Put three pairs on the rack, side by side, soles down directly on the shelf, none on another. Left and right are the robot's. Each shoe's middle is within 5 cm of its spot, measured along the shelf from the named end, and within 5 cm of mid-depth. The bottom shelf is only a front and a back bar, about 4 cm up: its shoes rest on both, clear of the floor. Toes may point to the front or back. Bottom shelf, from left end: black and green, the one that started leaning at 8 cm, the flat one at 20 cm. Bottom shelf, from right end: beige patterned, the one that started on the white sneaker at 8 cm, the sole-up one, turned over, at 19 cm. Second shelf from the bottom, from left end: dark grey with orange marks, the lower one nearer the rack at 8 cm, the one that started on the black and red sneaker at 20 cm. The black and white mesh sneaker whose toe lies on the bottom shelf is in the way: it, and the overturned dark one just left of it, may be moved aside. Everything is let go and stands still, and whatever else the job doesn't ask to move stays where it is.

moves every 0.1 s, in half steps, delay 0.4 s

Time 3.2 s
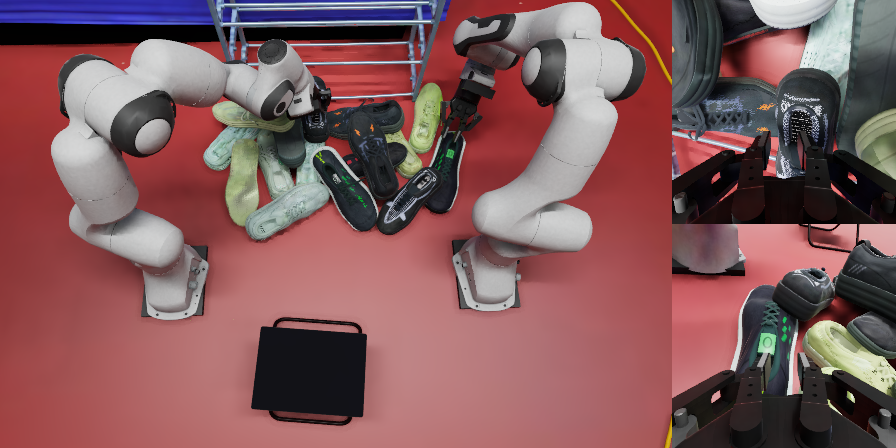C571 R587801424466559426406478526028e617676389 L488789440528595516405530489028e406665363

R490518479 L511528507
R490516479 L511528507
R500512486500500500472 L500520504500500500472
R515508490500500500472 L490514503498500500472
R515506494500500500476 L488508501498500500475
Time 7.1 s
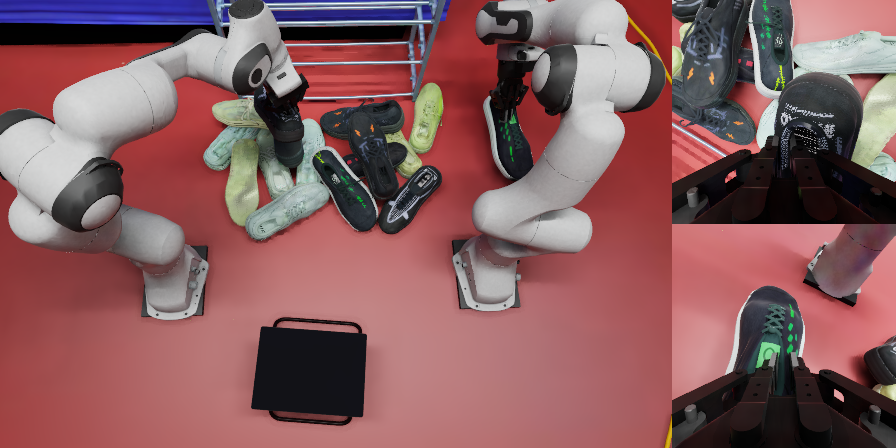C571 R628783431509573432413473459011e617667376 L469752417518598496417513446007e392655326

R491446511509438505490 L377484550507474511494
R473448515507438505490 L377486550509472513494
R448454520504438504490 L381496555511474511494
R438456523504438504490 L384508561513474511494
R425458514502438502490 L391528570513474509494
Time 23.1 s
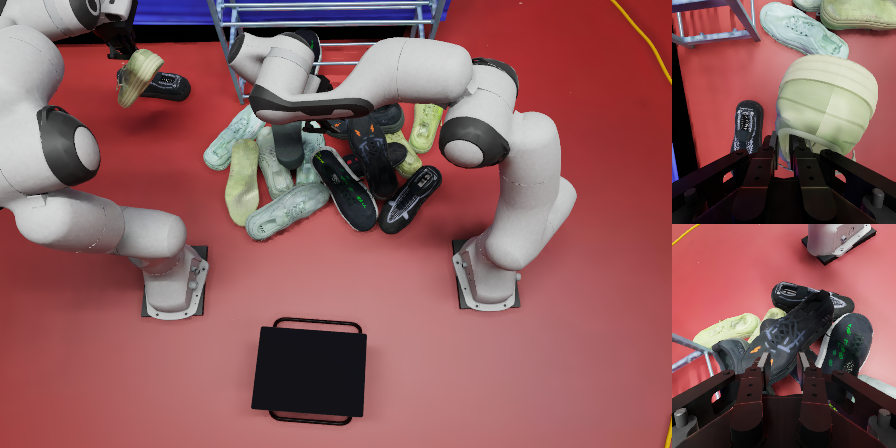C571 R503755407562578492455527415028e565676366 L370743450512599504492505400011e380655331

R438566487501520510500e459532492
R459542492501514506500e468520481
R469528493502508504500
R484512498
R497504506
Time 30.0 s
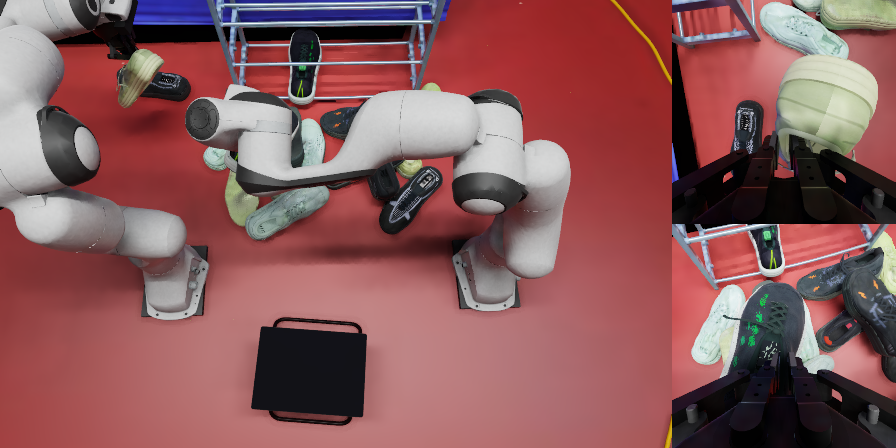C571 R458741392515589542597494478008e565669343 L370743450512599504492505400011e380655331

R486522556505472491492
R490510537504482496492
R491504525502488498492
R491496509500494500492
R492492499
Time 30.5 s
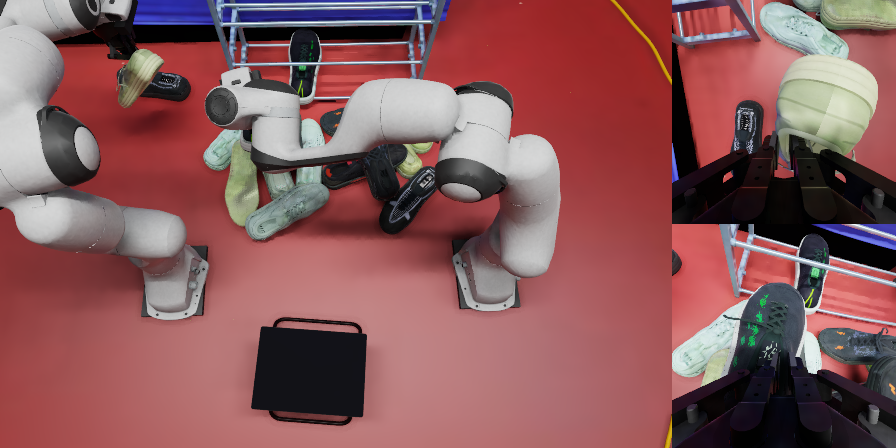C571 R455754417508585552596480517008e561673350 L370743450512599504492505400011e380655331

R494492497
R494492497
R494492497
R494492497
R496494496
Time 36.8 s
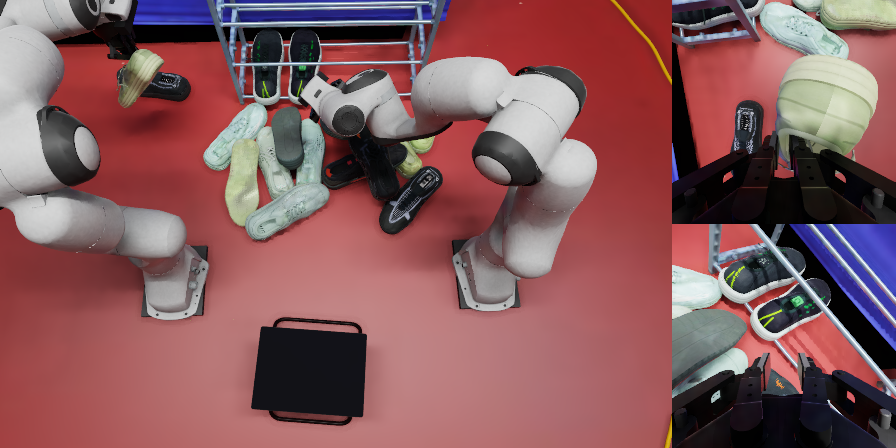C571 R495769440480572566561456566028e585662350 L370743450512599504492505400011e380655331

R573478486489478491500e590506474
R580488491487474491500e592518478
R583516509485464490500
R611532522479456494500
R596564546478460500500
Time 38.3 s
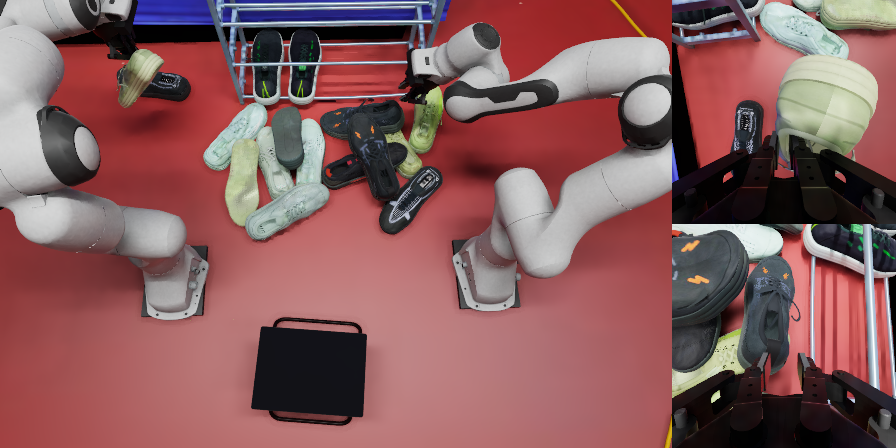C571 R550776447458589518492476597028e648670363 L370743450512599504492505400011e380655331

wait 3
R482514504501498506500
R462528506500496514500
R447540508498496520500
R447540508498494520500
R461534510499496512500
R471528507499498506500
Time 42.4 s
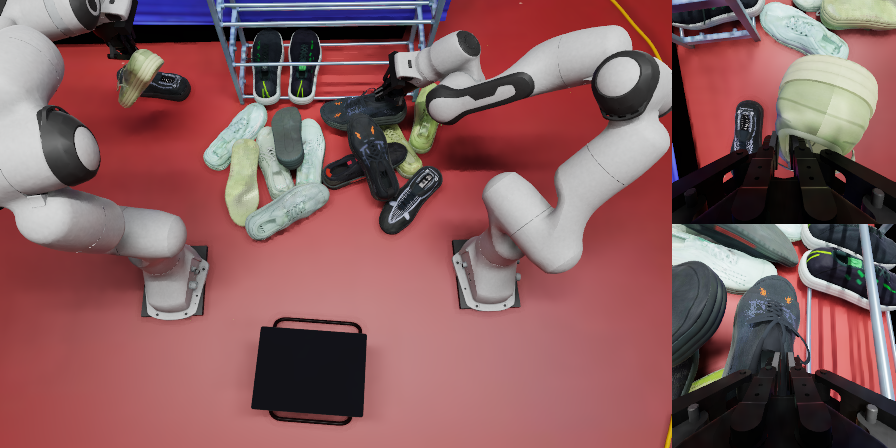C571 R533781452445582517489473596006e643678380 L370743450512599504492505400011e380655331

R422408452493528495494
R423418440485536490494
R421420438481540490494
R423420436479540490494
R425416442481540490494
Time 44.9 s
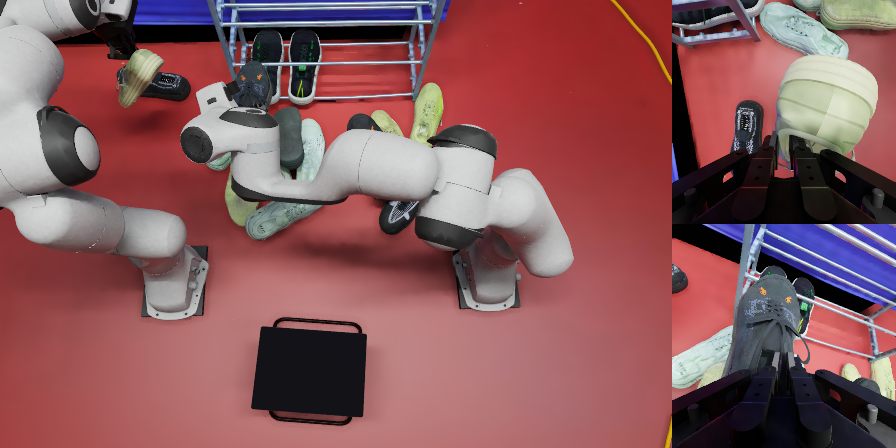C571 R449742411514571569592465517006e553679330 L370743450512599504492505400011e380655331

hold
hold
hold
hold
hold
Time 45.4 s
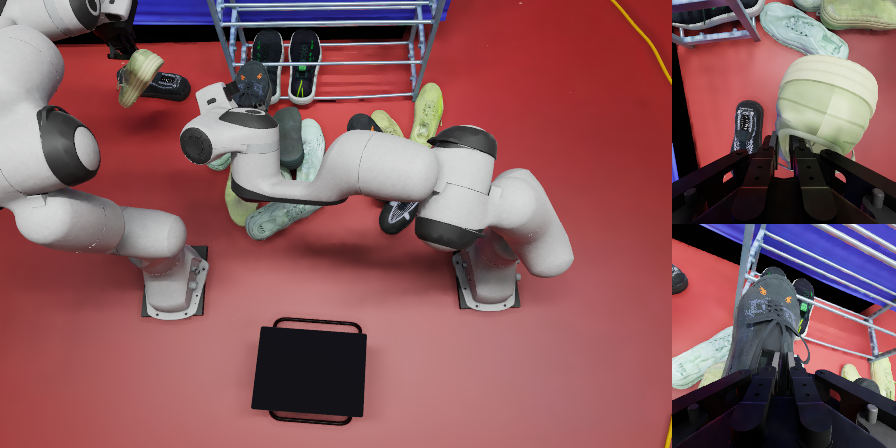C571 R449742411514570570592465517006e553679330 L370743450512599504492505400011e380655331

hold
R499506528
R500512554502500500494
R496518595504500500494
R494522607506500501494
R492520610506500501494
R493520605506500499494
R494514589506500499494
R492512575
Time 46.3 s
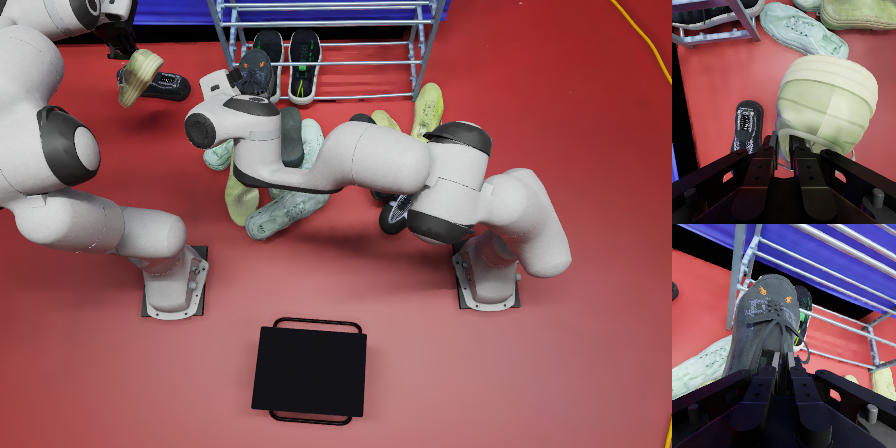C571 R450744425515569571592464515006e550682334 L370743450512599504492505400011e380655331

R493508563504498502494
R495506565504500502494
R495506567506500501494
R495506567506500501494e491532543
R495506565e493532545
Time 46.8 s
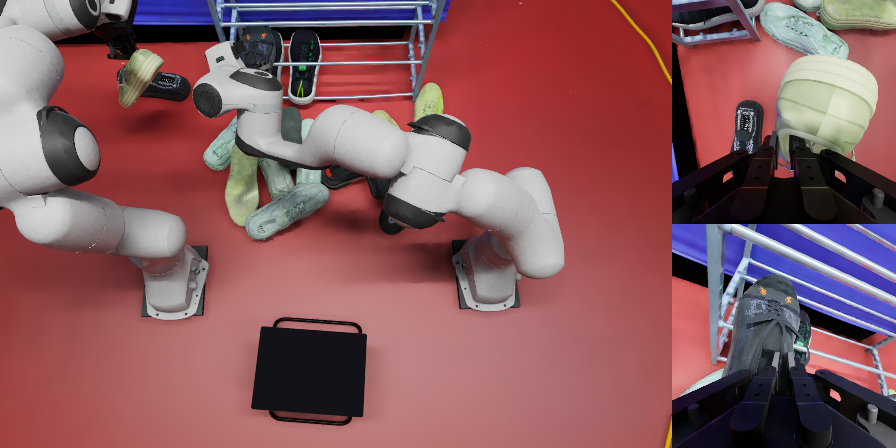C571 R449748449515565575592463513006e543691344 L370743450512599504492505400011e380655331

R497504565504500502494
R494506559506498499494
R493510547
R496512533
R497510528
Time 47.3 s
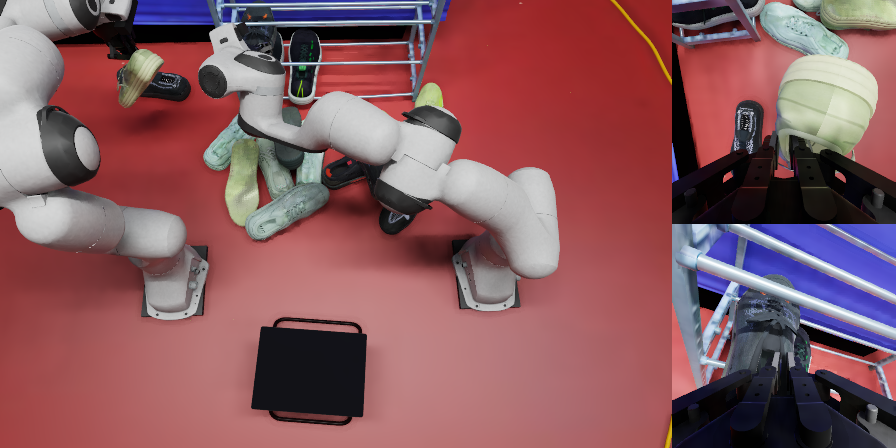C571 R449750466515561578593464511006e541698353 L370743450512599504492505400011e380655331

R496506515
R494504503
R498500498500500500515
R500500500500500500515
R500500500500500500514
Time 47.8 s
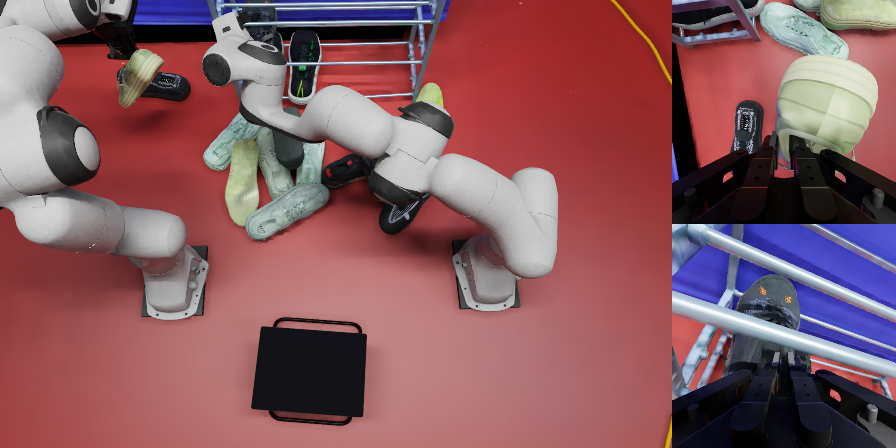C571 R449752476515559579592463510006e539705360 L370743450512599504492505400011e380655331

R498506496500500500505
R498510496
R498510496
R498508496
R498508496
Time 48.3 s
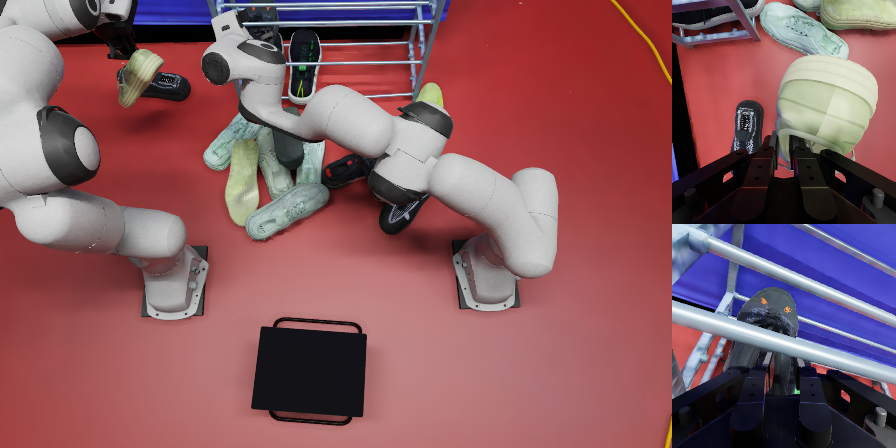C571 R449751477515559580592463510021e539706361 L370743450512599504492505400011e380655331

R498508496
R498508496
R498508496
R498508496
R498508498
R498508496
R498508496
R494492479
R489476459
R488450429
R493430422498502502500
R525420433493506507500
R552418446487508511500
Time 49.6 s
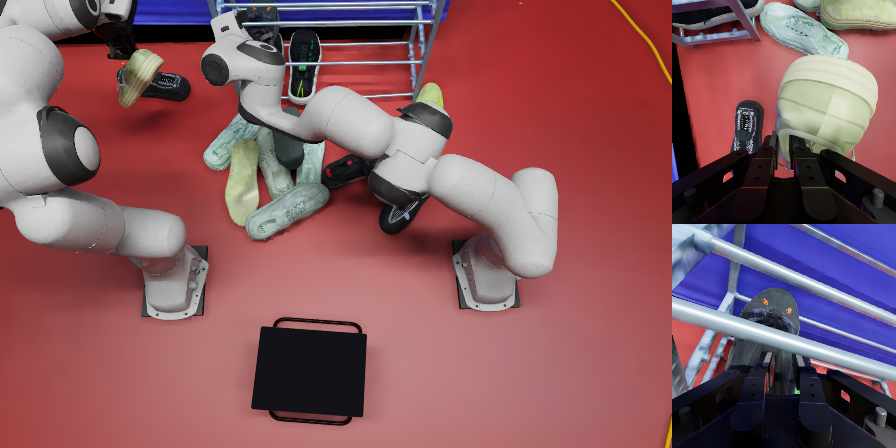C571 R448750475514559580592463510021e539704359 L370743450512599504492505400011e380655331

R589418464482512516500
R603418471478512521500
R614430471476512517500
R613436467473512513500
R616448459470510505500 L524498495500502502490
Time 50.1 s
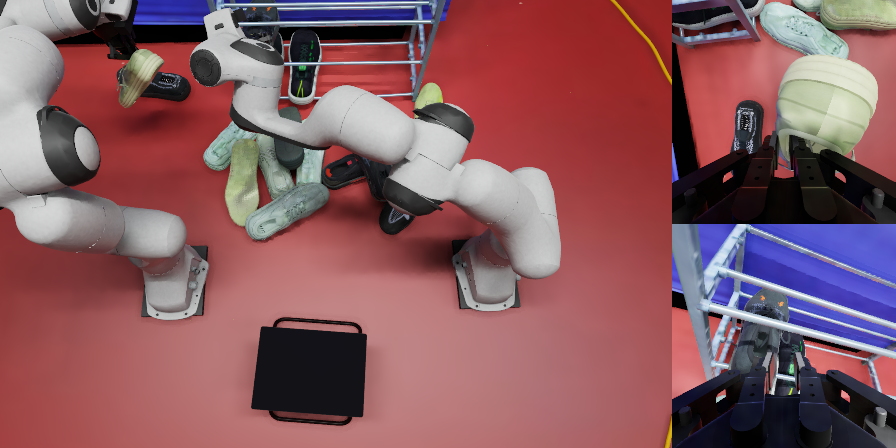C571 R452732457514565575595470509021e547688349 L370743450512599504492505400011e380655331

R618454457470508499500 L547498489500504504490
R624468454467506492500 L590494478501508508490
R624474452466504486500 L611494470501510510490
R621478450466504484500 L625492468501510510490
R621478448466502484500 L625494470501510510490
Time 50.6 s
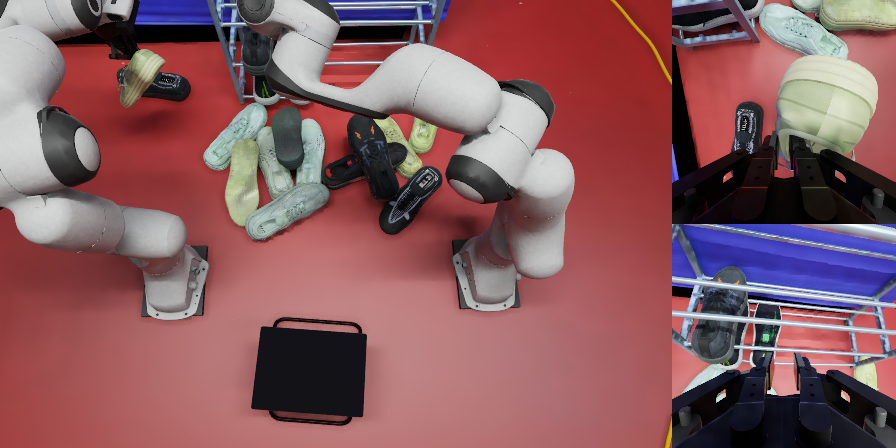C571 R481714448513582555598483503021e572666346 L373743450512599504491505401011e380655331

R623478450464502484500 L622494471501510512490
R626476452464502484500 L623494468501510512490
R624478452464504484500 L625492468501510512490
R621478450466504484500 L623492468501510510490
R621478450466502484500 L623492470503512510490
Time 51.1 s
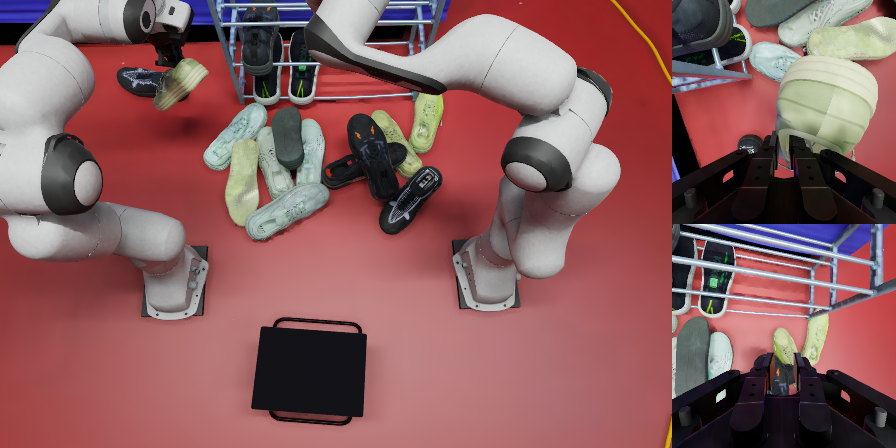C571 R513707435526593527595471507021e591658347 L403741443504600504480505402011e383655324

R623478450466502484500 L624496472503514508490
R626478452466504482500e537496490 L624496472505518508490
R626478452466502482500e533498486 L624496472507520505490
R622476452464502484500 L624498472511522505490
R621476450466504484500 L624500472512524503490
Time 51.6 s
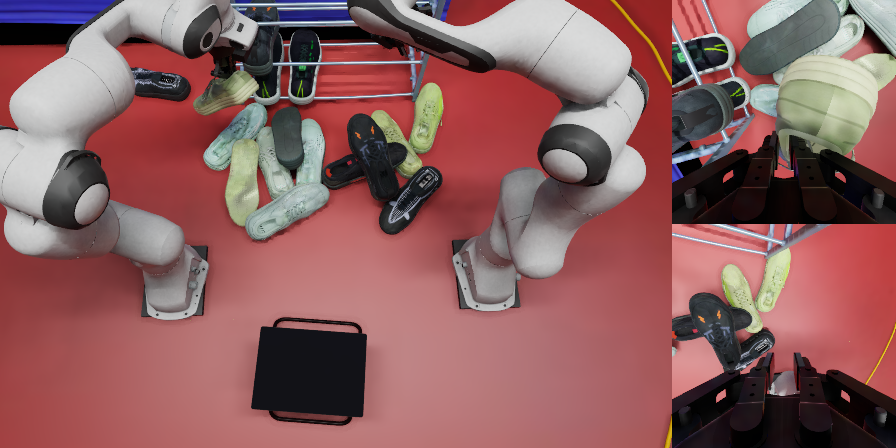C571 R545701422541591495590460516021e605656348 L437740434496600507469505405011e387655325

R626476452466504484500 L626502472512526501490
R622478454466502484500 L626500472512526501490
R602482461472500485500 L626500472514528500490
R587484468477500488500 L626502472514528498490
R560490477485500492500 L626502474514528498490
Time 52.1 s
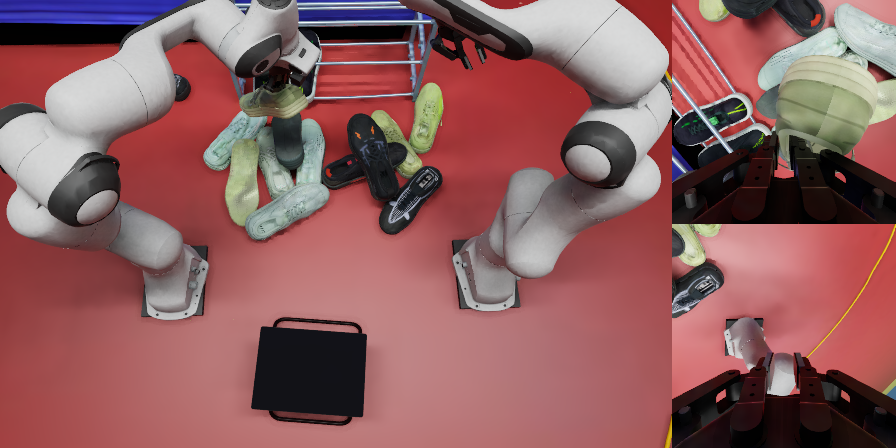C571 R578695408554577465584453528021e615656346 L470740426495599516449511415011e393655330

R545494485489502493500 L626502474514528498490
R521496494 L630506478516530498490
R508498499 L629510482516532498490
L627528498518536498490
L626538512518540498490
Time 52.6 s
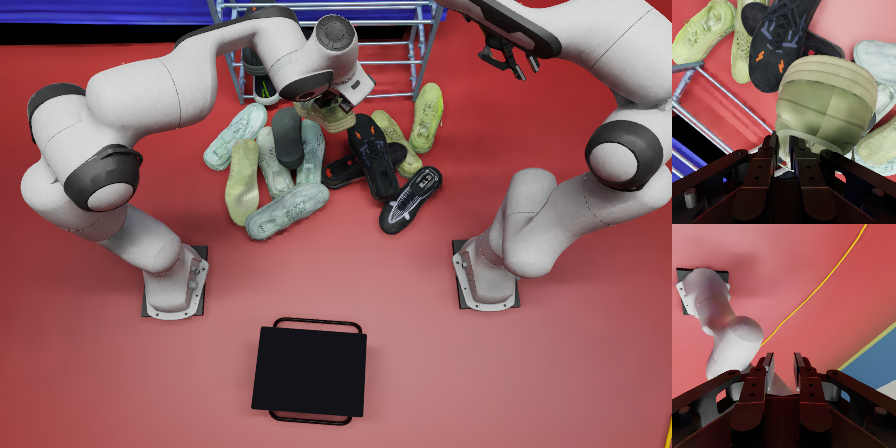C571 R600691399561561449579452538021e624657345 L504740417502596528428521434011e402658339

L614556532520540498490
L604562547520536498490
L572564571518526498490
L547566581514516498490
L520564592510506499490
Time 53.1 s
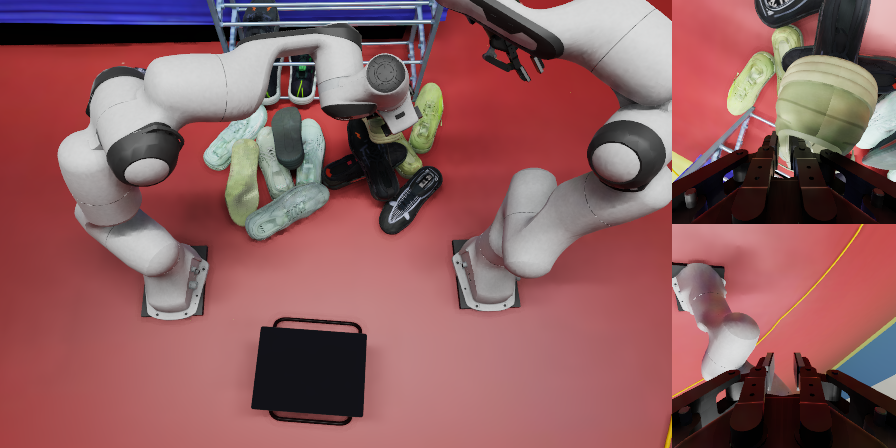C571 R601691399562560448579452538021e625657345 L537748415516590539411531466011e417666353

L510562593510502499490
L506560592510502501490
L508560588512502501490
L507554580512500501490
L508548574514500498490
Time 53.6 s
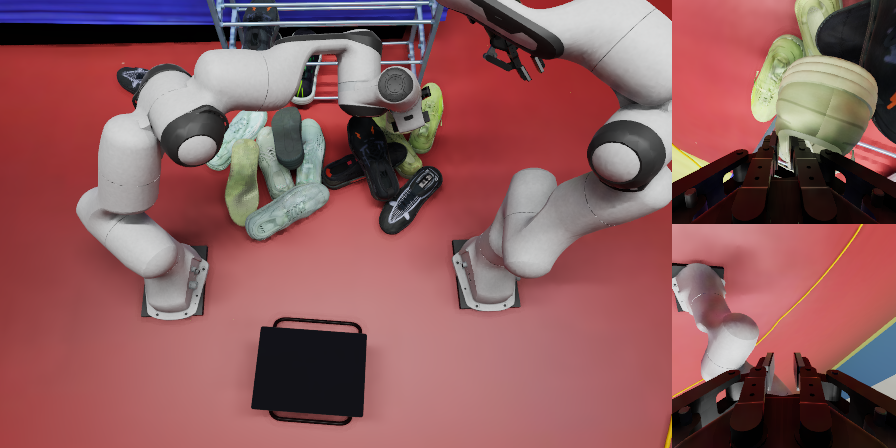C571 R602691399562560449579452538021e625657345 L551766434524585547407535485011e429680368

L508544570518500498490
L506546570520500500490
L505546566520500500490
L509540563520500498490
L505532562522500498490
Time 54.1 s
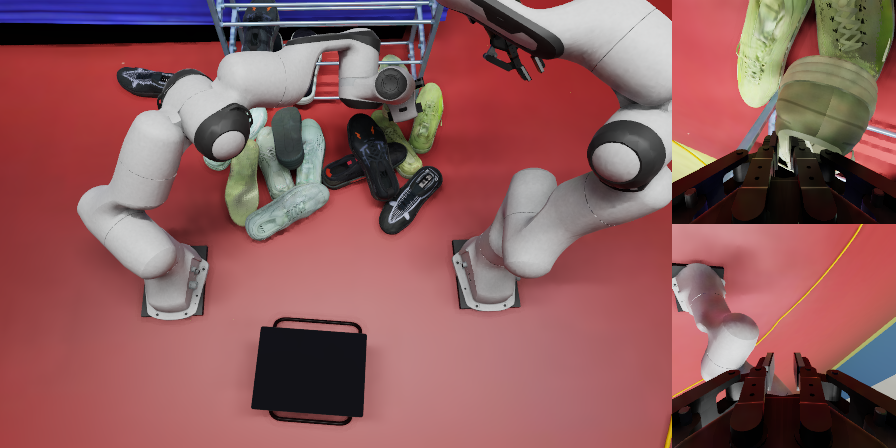C571 R602691399562560449579452538021e625657345 L551781455524580555407535489011e436694376

L503532560522500500490
L503528550518500500490
L505522544516500498490
L504512534510500499490
L501510526
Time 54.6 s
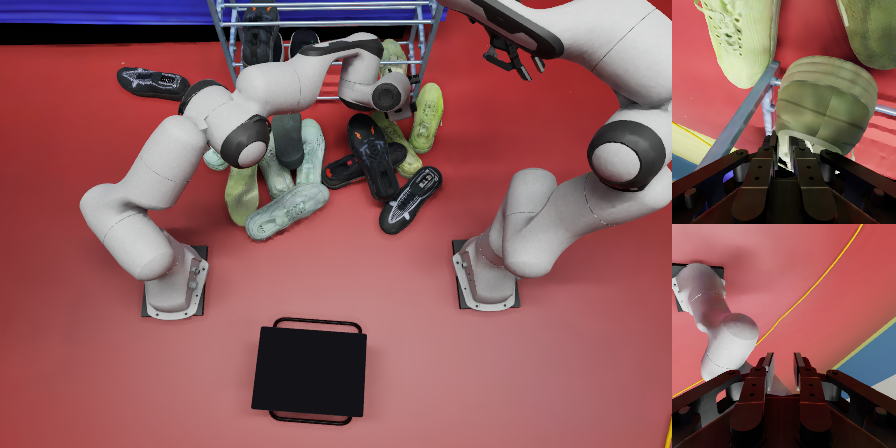C571 R602691399562560449579452538021e625657345 L551793471524569568407537496011e442707379

L502502514
L501498506
L502496500500500500515
L500496500500500500515
L498496502500500500515
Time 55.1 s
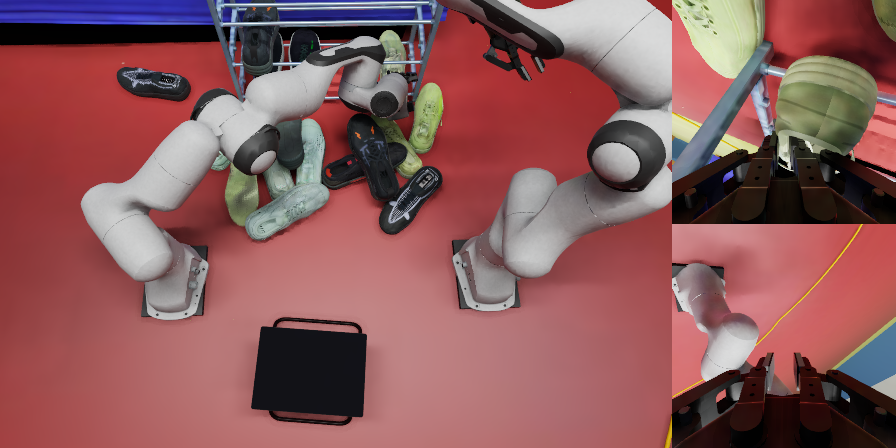C571 R602691399562560449579452538021e625657345 L552798480524563574407537499011e445717380

L498500500500500500507
L498504498
hold
hold
hold
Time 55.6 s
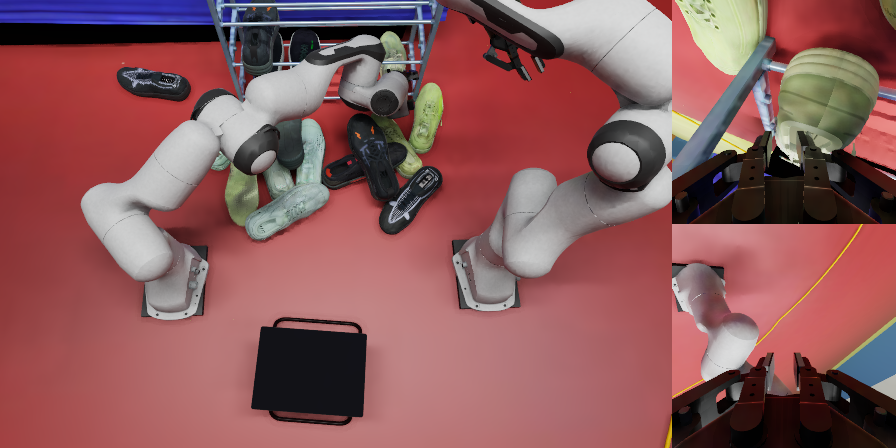C571 R602691399562560449579452538021e625657345 L552798480525563574407538499026e445717381

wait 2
L494484485
L488468467
L478446444
L473438435
L476440424496494502500
L483442421492490505500
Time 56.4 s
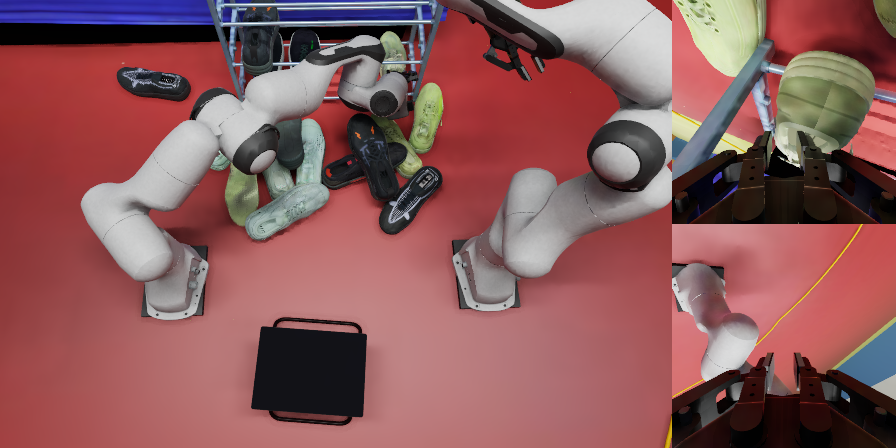C571 R602691399562560449579452538021e625657345 L551796478525563574407538499026e445714379

L498442408485484508500
L505440399481478508500
L500446391483478508500
L493456386485480506500
L477476384490484505500
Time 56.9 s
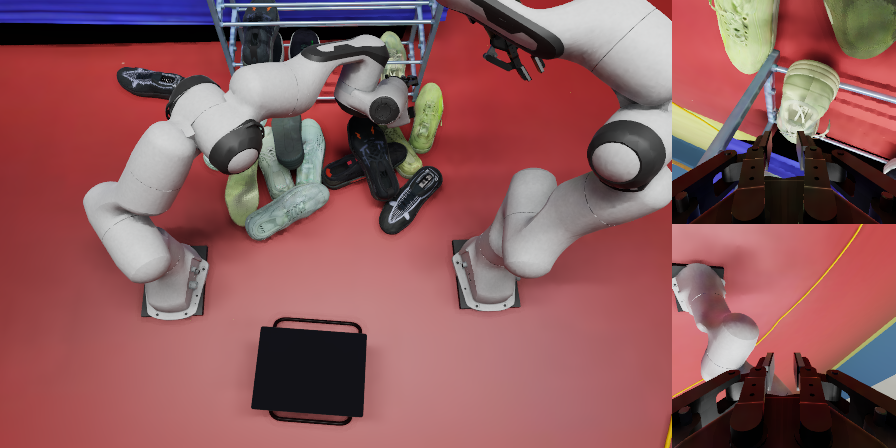C571 R602691399562560449579452538021e625657345 L547780460521566573407537493026e440693369

L466480389496488504500
L461486386500490502500
L459486384500490502500
L459486388500490502500
L460486390500492502500
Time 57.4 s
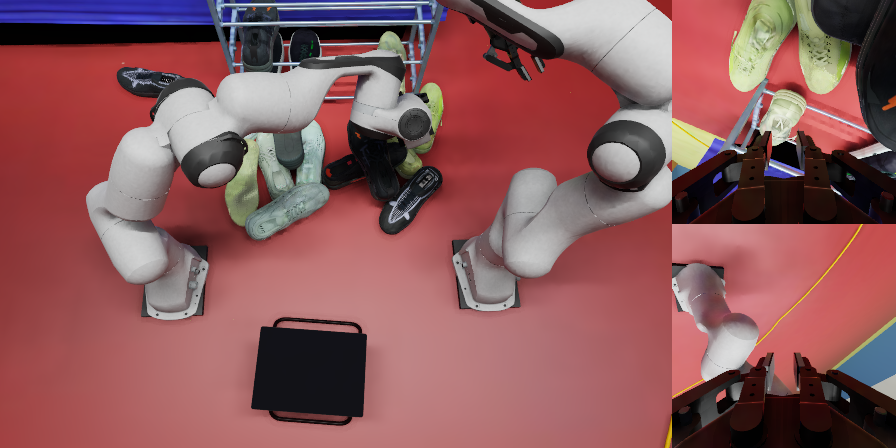C571 R602691399562560449579452538021e625657345 L546768432505574567409531473026e437680357

L465488405500492502500
L469490423498494502500
L482494448498496500500
L486496463
L492498483
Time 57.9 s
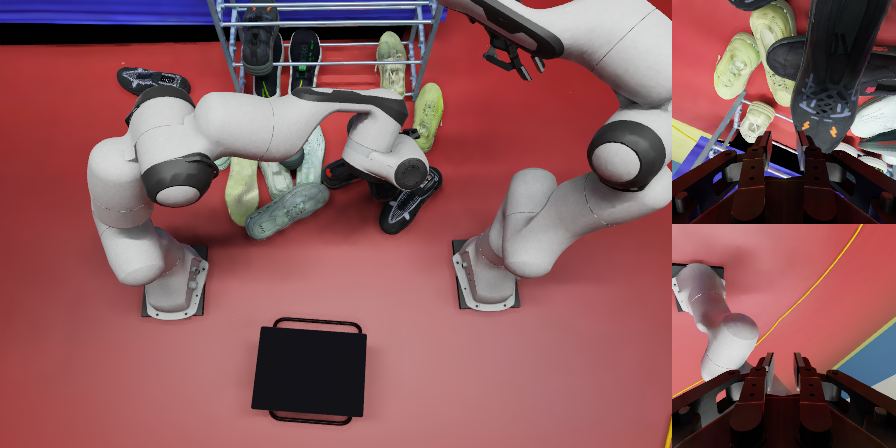C571 R602691399562560449579452538021e625657345 L536765402499574568411530466026e429670345

L497500492
hold
hold
hold
hold
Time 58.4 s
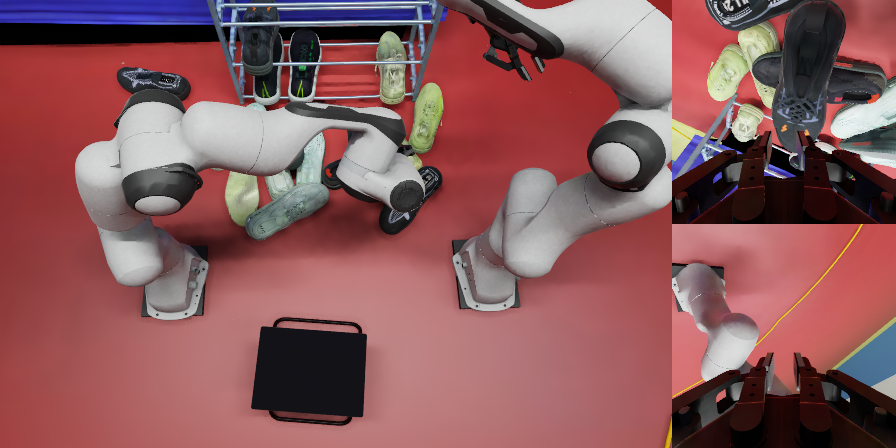C571 R602691399562560449579452538021e625657345 L532763392498574567412530464026e426667341

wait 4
L506514495509496505500
L513528491517494506500
L528554479533490510500
L533566474542488514500
L534566476544486515500
L538562478542488512500
L527544493533490508500
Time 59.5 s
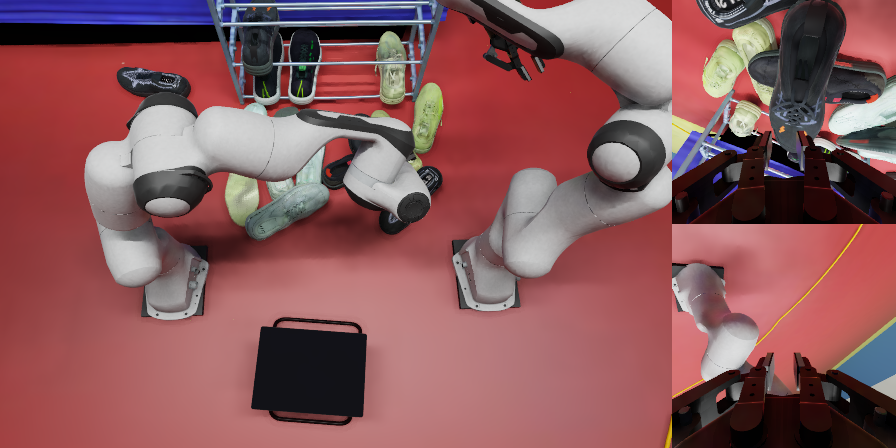C571 R602691399562560449579452538021e625657345 L533767390492568573412529463026e432671340

L522536498525494507500
L510520515513496505500
L501510526
L495504531
L495506529
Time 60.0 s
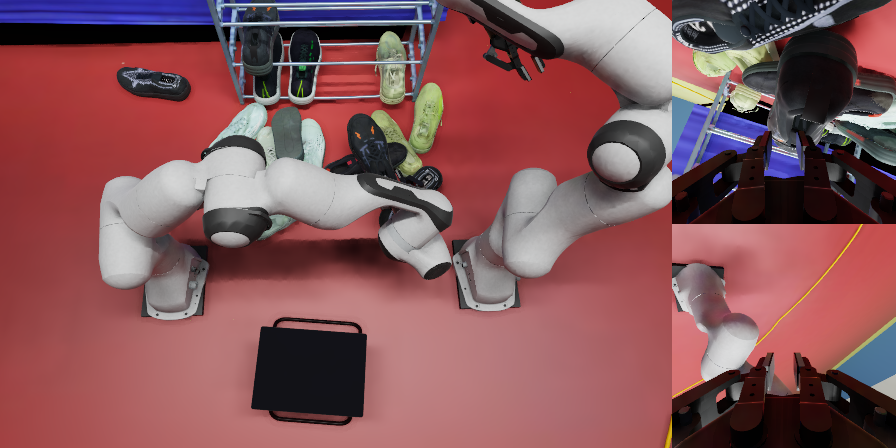C571 R602691399562560449579452538021e625657345 L540784384477538590412531465026e454693335

L489506511502502500475
L486506500502502498475
L491500495502502498478
L498496498502502500487
L496498502500500500491
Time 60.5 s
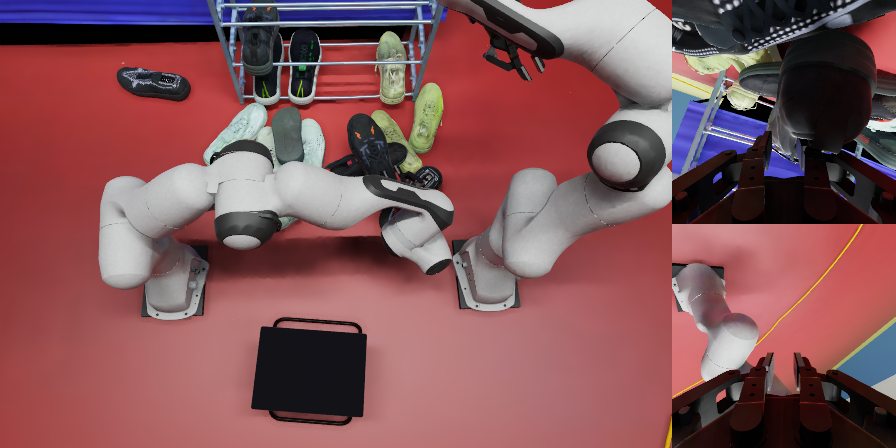C571 R602691399562560449579452538021e625657345 L539788390475535590412530464024e457698335

L498498502502500500491
L498498502502500500491
hold
hold
hold
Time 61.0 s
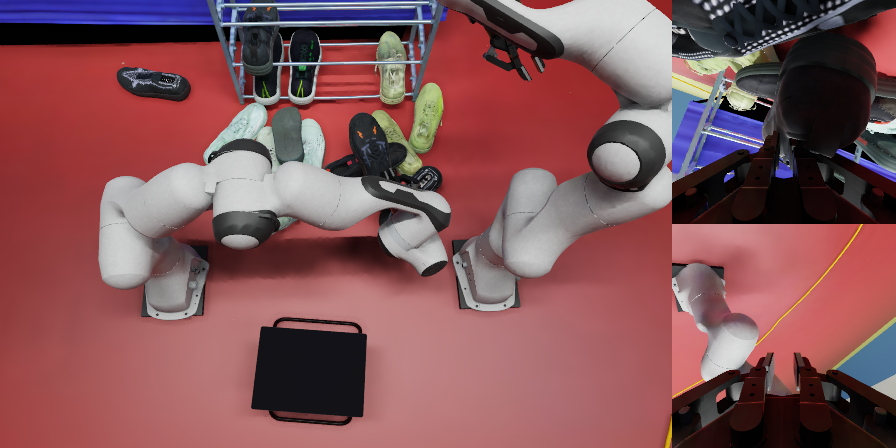C571 R602691399562560449579452538021e625657345 L538788390476535591412531465009e456697335

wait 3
L498474502
L496450502
L492426505
L490424503496500500491
L469424507487498495491
L449418510479498490491
L427406512470498487491
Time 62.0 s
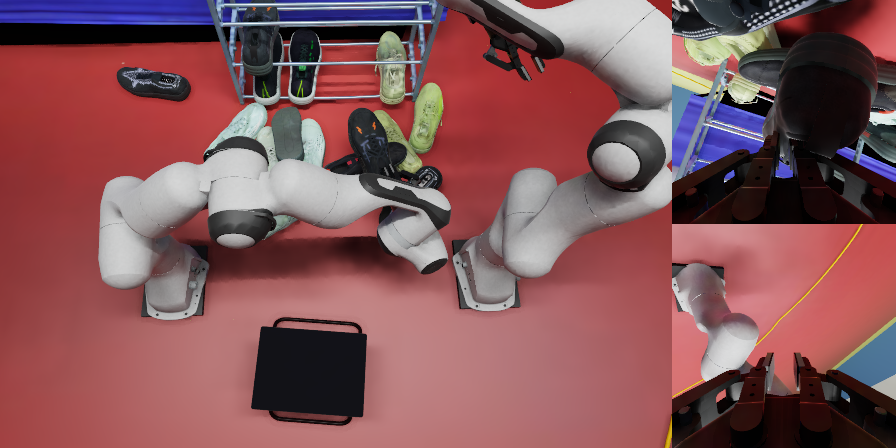C571 R602691399562560449579452538021e625657345 L537782391476534591412532465009e453692335

L419402513468496485491
L415410513468498485491
L415414515468502485491
L404432527470512487491
L395444536475518491491
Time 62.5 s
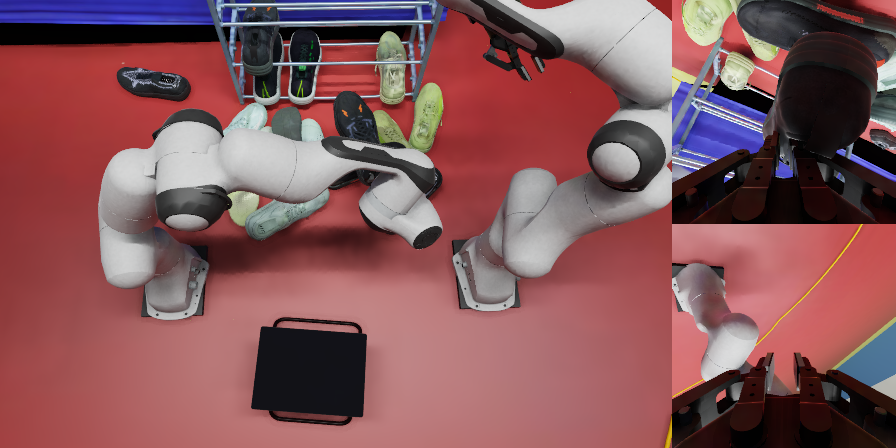C571 R602691399562560449579452538021e625657345 L526759393476549584415532457009e434673336

L394476544481528494491
L402494545488534497491
L422510541494534497491
L432514540498532498491
L459510529500524498491
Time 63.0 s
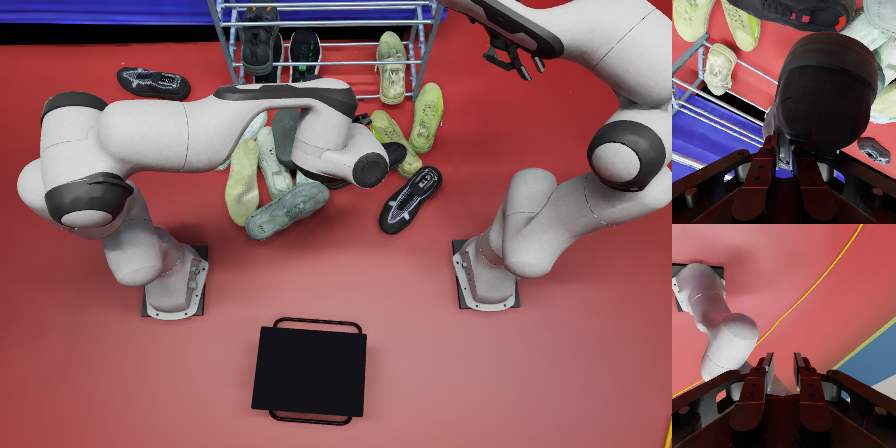C571 R602691399562560449579452538021e625657345 L500740401488570570415529456009e399657331

L472506521500516500491
L493498509502510500491
L504496502
L504494500
L504492502
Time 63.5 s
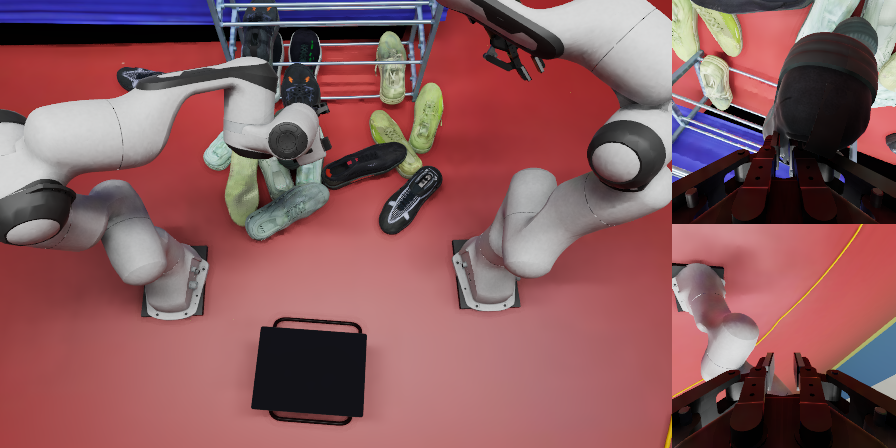C571 R602691399562560449579452538021e625657345 L481743411505574567407528477009e378655324

L504492502
L504494502
hold
hold
hold
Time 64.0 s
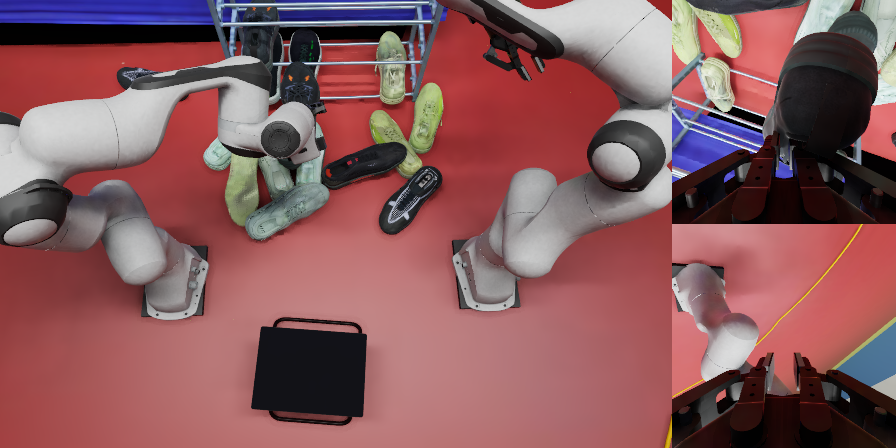C571 R602691399562560449579452538021e625657345 L481743411508574567406528480009e376656324

L501504526
L500510554502500500491
L498518593504500500491
L500522607506502499491
L502518608506502499491
L504516606506502499491
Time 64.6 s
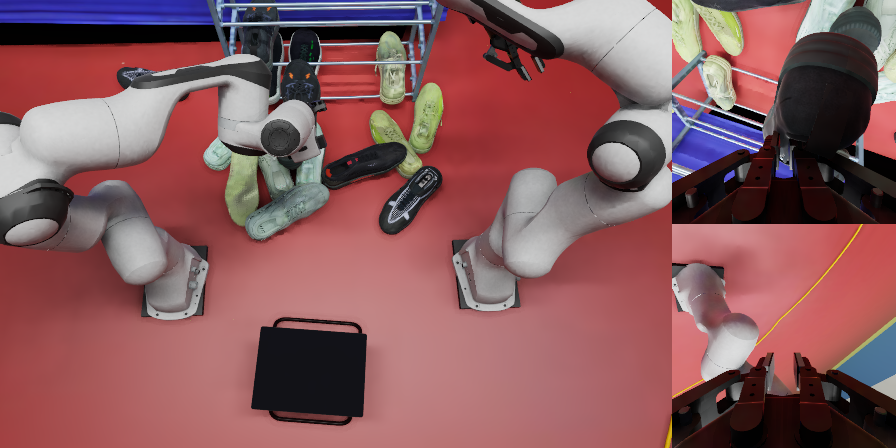C571 R602691399562560449579452538021e625657345 L481742413508573568406528480009e377656324

L504512590
L503510578506502499491
L501506564506502499491
L501504564506500499491
L501506566506500499491
